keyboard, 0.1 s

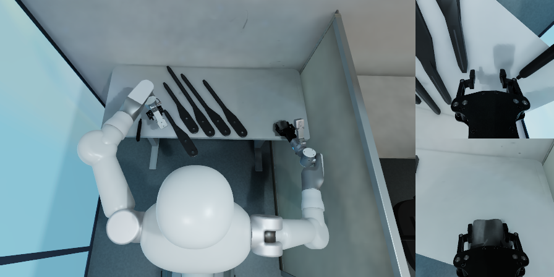R 443 1158 553, -22 42 88, 97 0 25, 57. L -260 1130 594, 0 100 9, -85 4 -53, 46. Camera 1202, 2 93 38, 100 -2 0

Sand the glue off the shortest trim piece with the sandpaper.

R> d1 f7 x17 L> a11 r4 s5 k1
